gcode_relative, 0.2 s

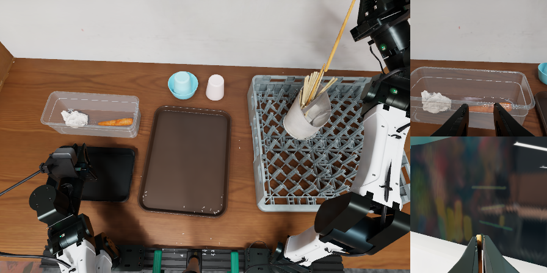R 485 -311 567, 82 45 34, 47 -88 4, 4. L 271 323 217, 99 6 -9, 6 -100 0, 20. Camera 8 -4 869, 43 -2 -90, 2 -100 3

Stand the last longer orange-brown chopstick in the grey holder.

T1 G91 G1 X0.5 Y-0.4 Z-39.3 A0.1 B0.4 C1.1 S0.0
